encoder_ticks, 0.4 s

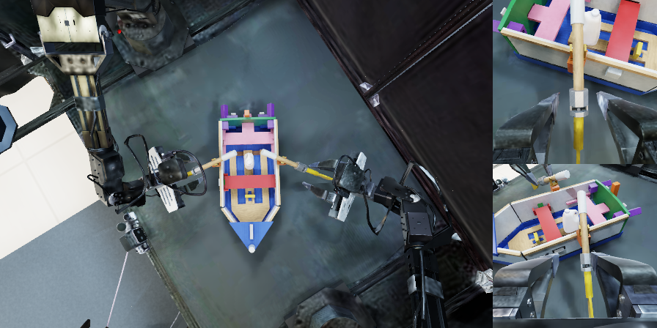R joints -49 8 28 64 67 -119, 144 -97 144, -50 65 -57, 80 59 -2, 37. L joints -31 29 2 44 84 -128, -81 61 95, 74 -13 -66, -17 -99 0, 39. Camera -4 -55 863, 5 8 -100, 85 -52 0
1492,2143,2368,2776,2813,698,37,1695,2373,2076,2547,3006,595,39

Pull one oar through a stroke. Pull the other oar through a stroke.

1509,2168,2322,2730,2799,714,38,1695,2375,2075,2547,3007,595,39
